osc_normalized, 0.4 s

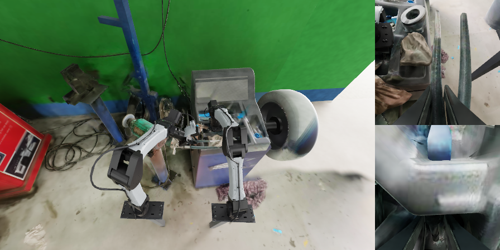R 497 -183 849, 20 -18 -96, -96 -24 -15, 25. L 314 -34 979, 2 -79 -62, -100 -4 2, 17. Camera -120 -1 1676, 62 1 -79, 3 -100 0

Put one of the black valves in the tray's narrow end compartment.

[0.021, 0.010, -0.008, 0.007, -0.005, 0.009, 0.75, 0.000, 0.000, 0.000, 0.000, 0.000, 0.000, 0.98]
